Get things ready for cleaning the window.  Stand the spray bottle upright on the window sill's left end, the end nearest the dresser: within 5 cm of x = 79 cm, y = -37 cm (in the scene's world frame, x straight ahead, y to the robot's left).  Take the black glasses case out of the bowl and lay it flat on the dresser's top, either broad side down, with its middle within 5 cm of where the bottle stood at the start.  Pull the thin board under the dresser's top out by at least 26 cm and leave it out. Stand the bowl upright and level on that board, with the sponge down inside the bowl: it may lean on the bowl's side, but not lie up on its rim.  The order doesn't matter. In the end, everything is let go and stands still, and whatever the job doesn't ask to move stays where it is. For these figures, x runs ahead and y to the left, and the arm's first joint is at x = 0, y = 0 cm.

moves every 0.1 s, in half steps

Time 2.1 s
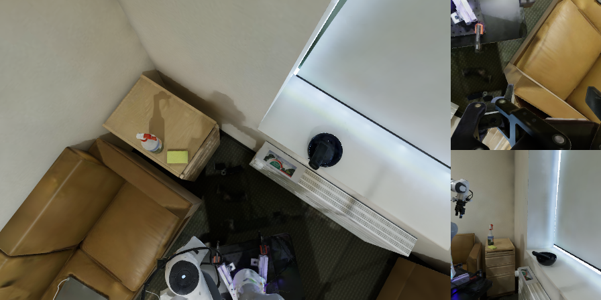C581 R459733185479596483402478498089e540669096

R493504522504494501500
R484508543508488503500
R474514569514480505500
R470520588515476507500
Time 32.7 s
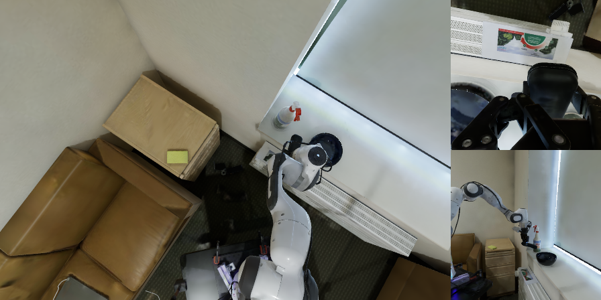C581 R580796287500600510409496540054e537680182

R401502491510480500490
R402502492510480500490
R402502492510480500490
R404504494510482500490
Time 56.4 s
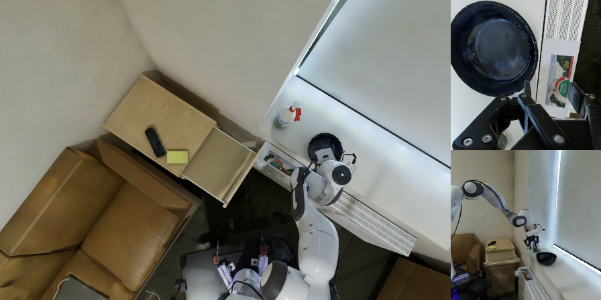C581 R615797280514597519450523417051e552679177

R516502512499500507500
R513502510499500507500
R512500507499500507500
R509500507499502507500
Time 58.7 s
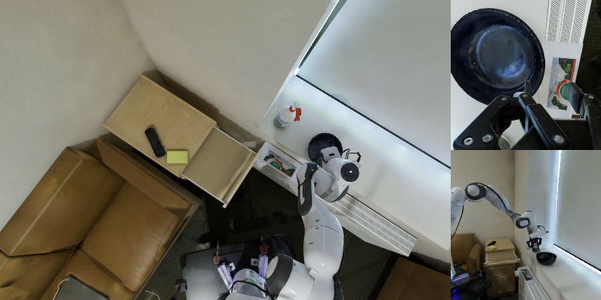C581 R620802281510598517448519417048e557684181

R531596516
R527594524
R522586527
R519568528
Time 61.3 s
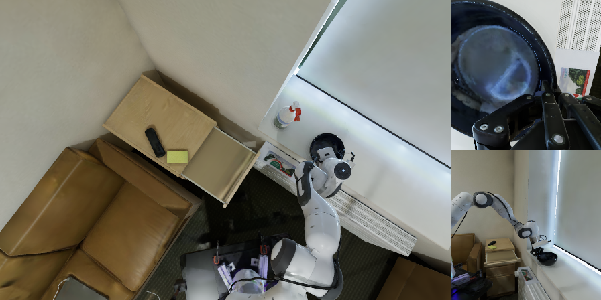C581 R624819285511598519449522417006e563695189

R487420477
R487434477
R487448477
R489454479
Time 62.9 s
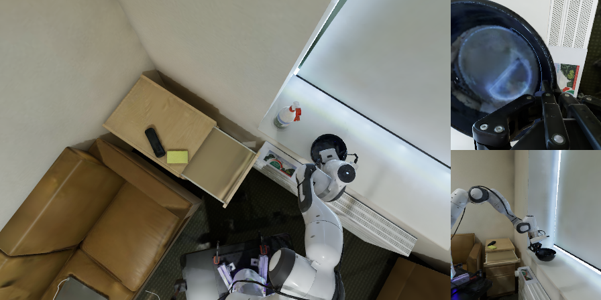C581 R622810281510598517449520416006e560688184

R507504511
R507502511
R507500511
R505500506
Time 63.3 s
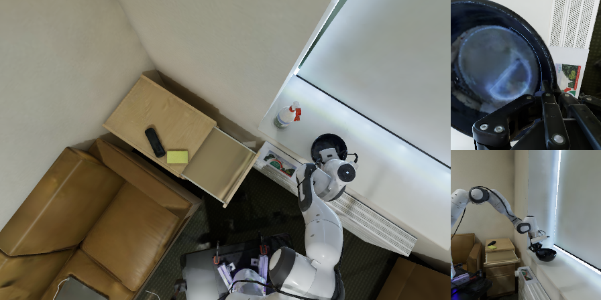C581 R622810282511598518449521417006e560688184

R502500504
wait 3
R475500496
R452500493
R423500488
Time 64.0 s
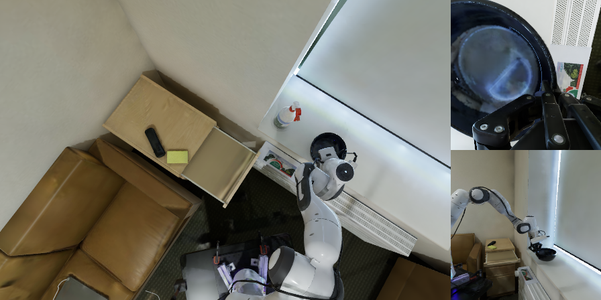C581 R620811283511598518449522417006e559688185

R402500480
R392494469
R390488463
R392484457
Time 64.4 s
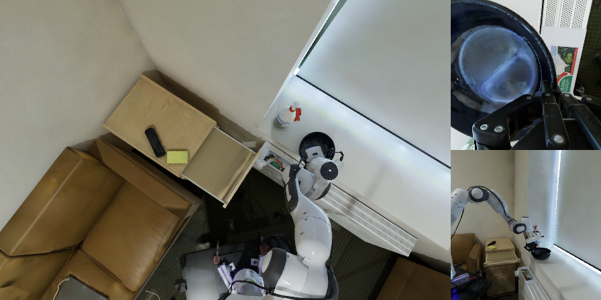C581 R608813284511598518449522417006e554686185

R396484455
R396486455
R396486455
R396488455
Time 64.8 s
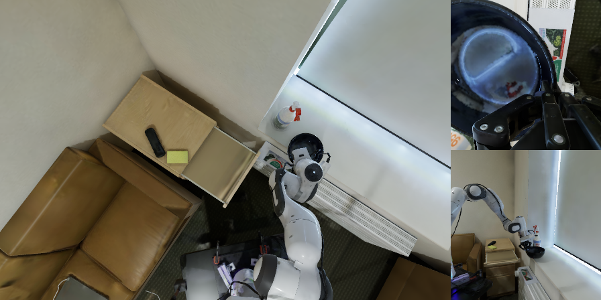C581 R593813282511598518449521417006e548682183

R396490455
R399490454
R400492456
R402492457
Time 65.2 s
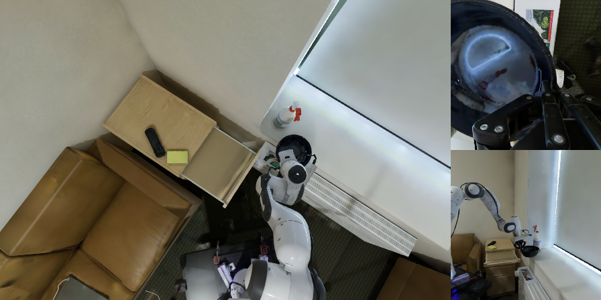C581 R576814280511598518449521416006e541679181

R402494457
R403494458
R405496456
R405498456
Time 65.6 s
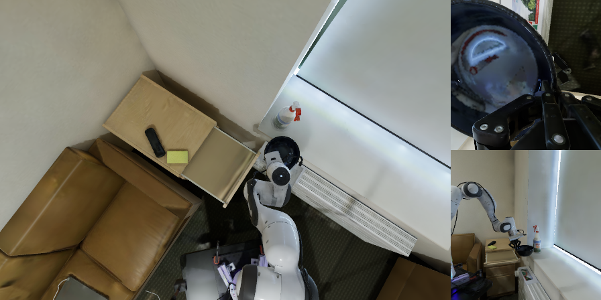C581 R561815278511598518449521416006e536678180

R406498458
R408500459
R408502459
R409502460
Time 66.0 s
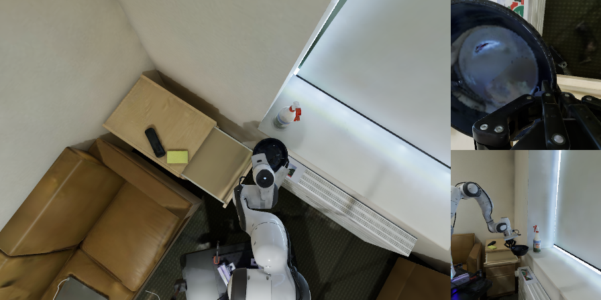C581 R546817276511598518449521417006e530677179

R411502461
R411504461
R414504461
R415506462
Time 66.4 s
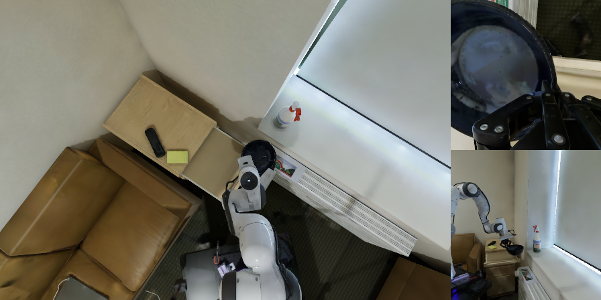C581 R531820273511598518449521417006e524677179

R414508464
R416510465
R416512468
R418516469
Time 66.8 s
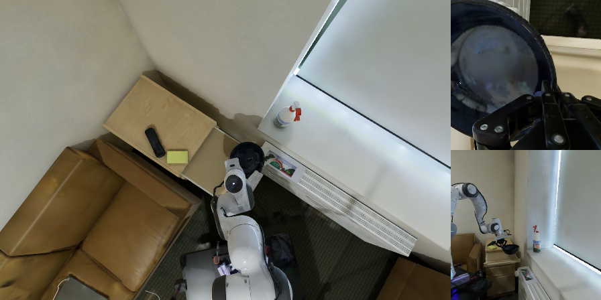C581 R518821271511598519449522417006e519677178

R419518470
R421520472
R420520473
R420520479
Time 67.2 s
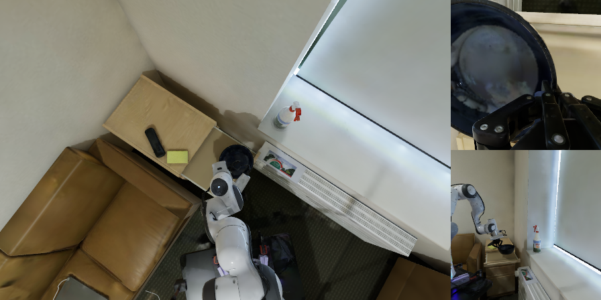C581 R501824267510598519449521417006e512678178

R425532482
R430542486
R443548489
R463542492
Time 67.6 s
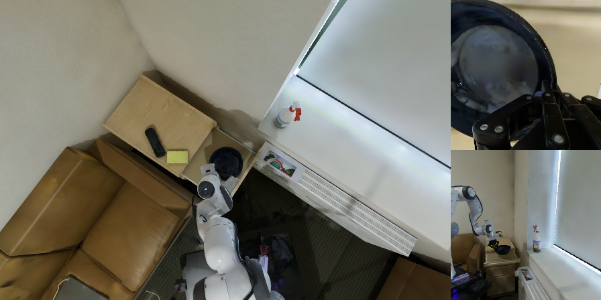C581 R489829265510598519449521417006e505682179

R482544497
R498542499
R506540499
R508536499
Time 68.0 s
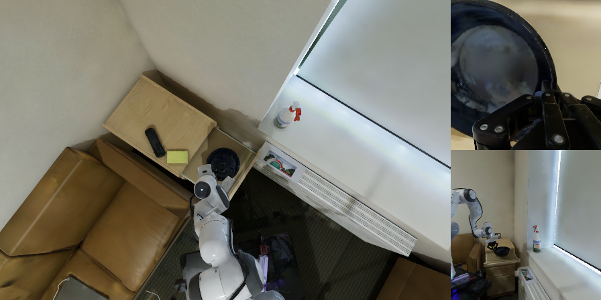C581 R486835265510598519449521417006e502685182

R510524497
R508520496
R509518495
R509518495
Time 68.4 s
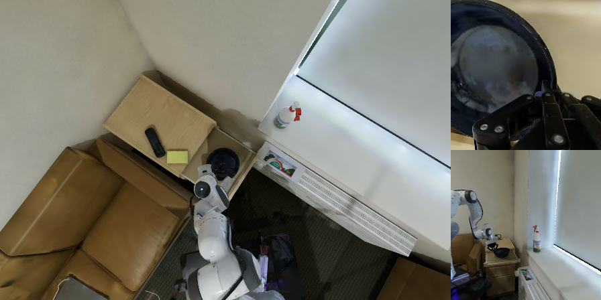C581 R485838265510598519449521417006e501688184

R511518493
R511518493
R511516493
R511512493
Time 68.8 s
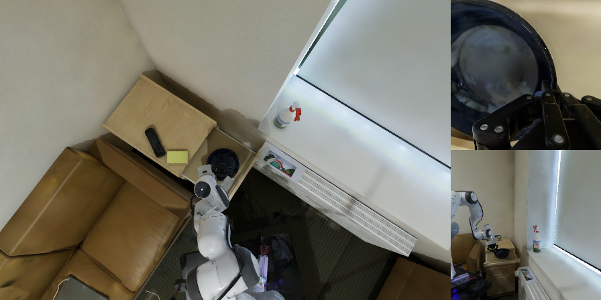C581 R485840265510598519449521417006e500689185

R511508493
R511504493498500499536
R511502493498500499536
R512502491497500498533
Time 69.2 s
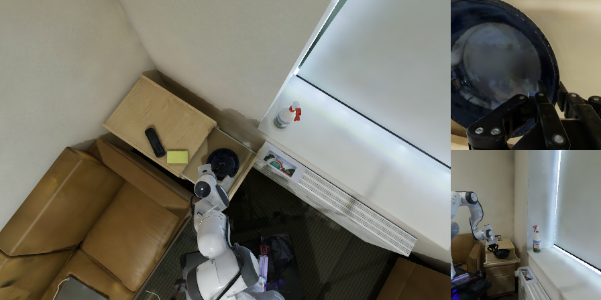C581 R485840267510597520449522417024e500690185

R512506484495502496523
R512508481494502498513
R510508480
R508506483
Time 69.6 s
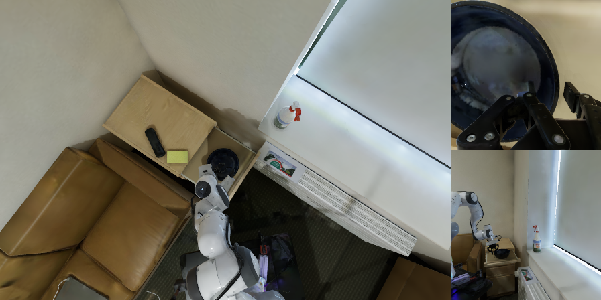C581 R486841266511598519449522417042e500690185

R504504488
R502500494
hold
hold
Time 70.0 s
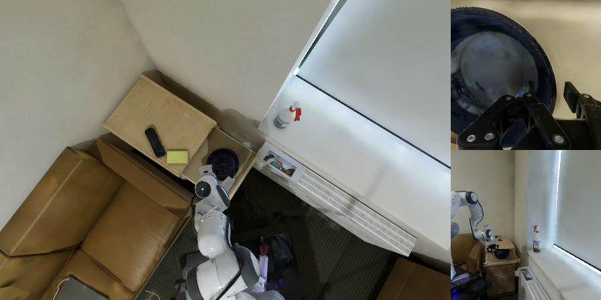C581 R487842265511598518449521417042e500690185

hold
R497498500
R497498500
hold
hold
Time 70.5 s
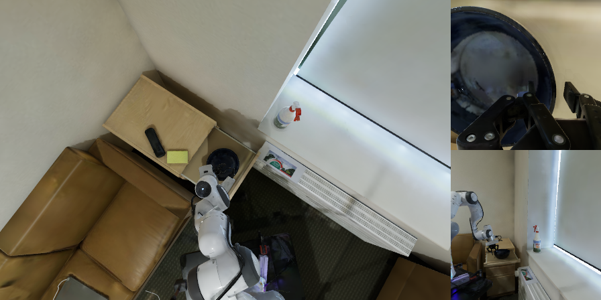C581 R487841265511598518449521417042e500690185

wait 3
R496476495
R495452491
R481422492500494500500
R466400494499490502500
R447414510496480505512
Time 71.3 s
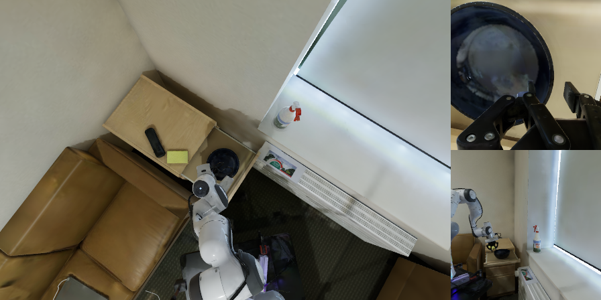C581 R483832265510598517449520416044e503685181

R433438524494472508512
R431464537491470508508
R428484553491468508508
R422496561490468510508
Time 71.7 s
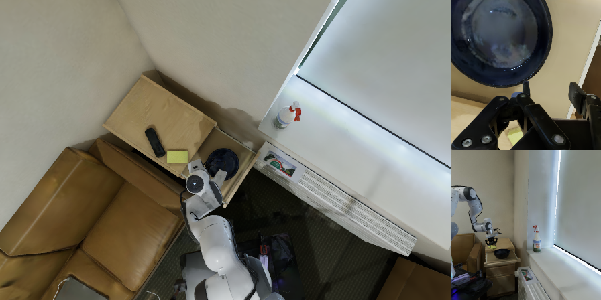C581 R474823268504599515460515409058e507682180

R416504566491468511509
R412512571491468511509
R409516571491466511509
R409518571490466513508
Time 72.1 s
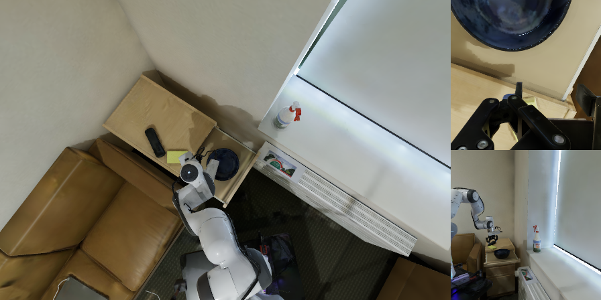C581 R464820275499599512472511405070e508685184

R408518573490466513511
R407516574490468513509
R411518573490470513509
R427522558491476511500
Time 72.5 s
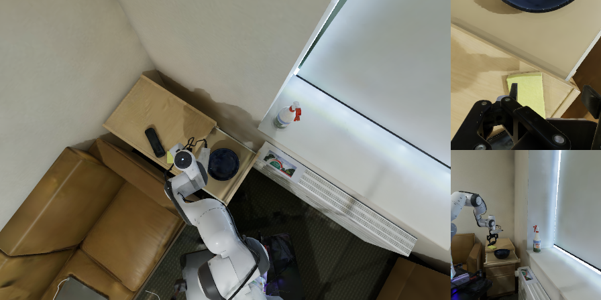C581 R451818283493600506488506401080e508692191

R435524551493480509508
R442524546493482509508
R445524541493482509508
R449522539495484509500
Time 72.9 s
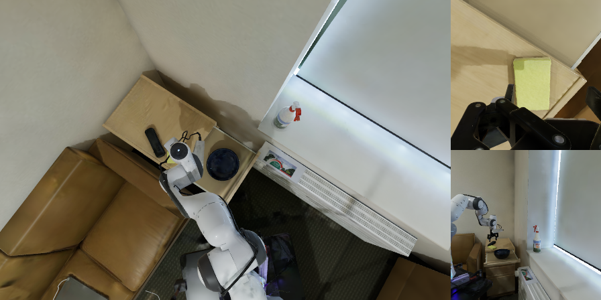C581 R445817288490599503496503400088e507698195

R456524534495486509500
R461524528497488508500
R463524525497488508500
R464524523497490508500
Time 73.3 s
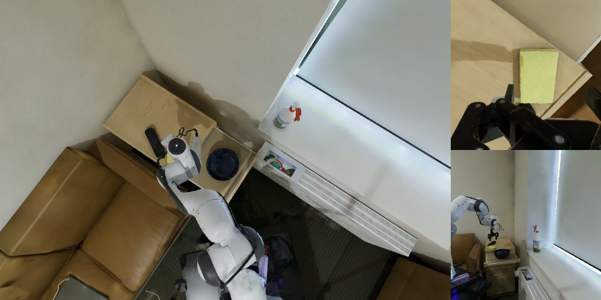C581 R442817291488599502500502400088e506702197

R466524521495490506500
R467524520495490506500
R471524518497492508500
R476526514498494506500
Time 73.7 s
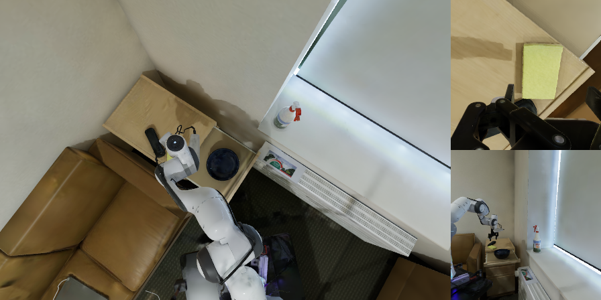C581 R440817293487599500503501400088e505704198

R480526510498496506500
R484526508498496506500
R482524507498496506500
R484524505498496506500
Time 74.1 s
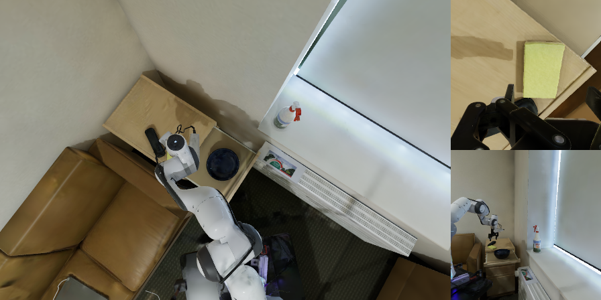C581 R439817293486599500503500400088e505705199

R485522506
R491518505
R494510505
R495502504
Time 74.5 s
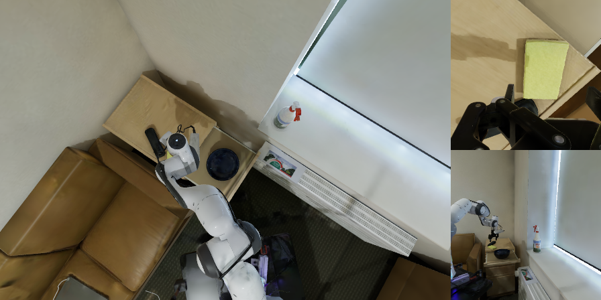C581 R438821294484599498505499400088e505708200

R496496502
R498494499
R501496498
R504498498
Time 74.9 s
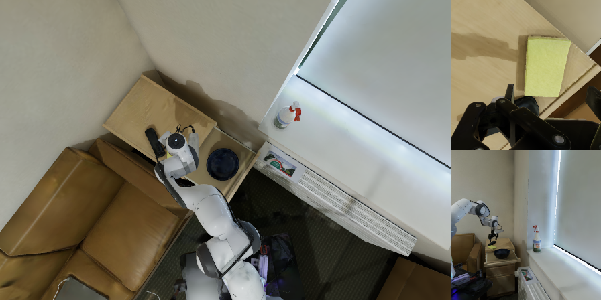C581 R437820294484599499505500400088e504709200

R505498496
R505498496
R505498496
R505498496
R505498496
R505498496
R502498497
R502498497
R502498497
R502498497
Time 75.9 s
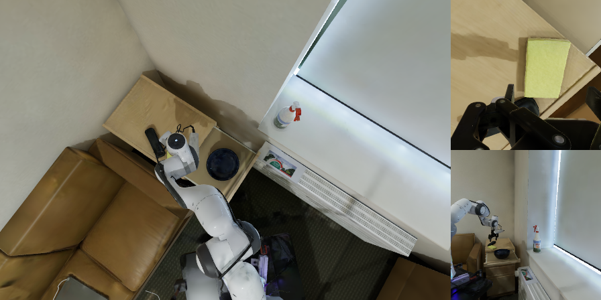C581 R437820294485599499505500400088e504708200

hold
hold
hold
hold
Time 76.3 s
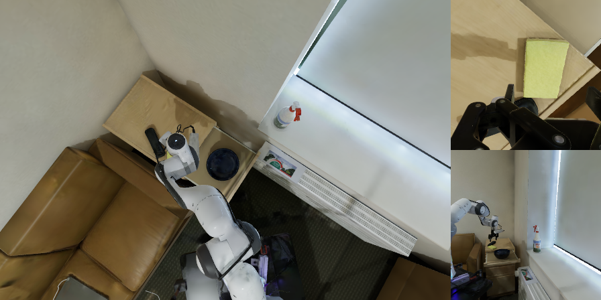C581 R438820294485599499505499400088e504708200

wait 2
R494524501
R492546501500504500500
R486576502
R482598504
R479608507502504501500
